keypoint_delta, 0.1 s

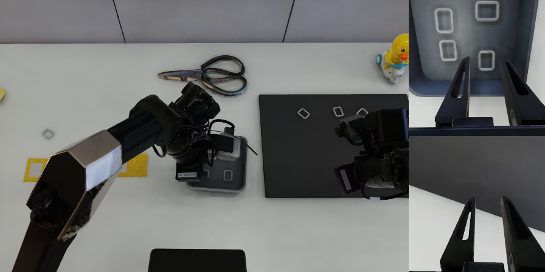R 284 783 285, -12 94 31, 94 1 33, 27. L -3 820 312, 35 94 -2, -9 1 -100, 32. Camera 855, 0 91 42, 100 0 0

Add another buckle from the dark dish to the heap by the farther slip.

R500500500504500502496500499 L497518499497501501496503492
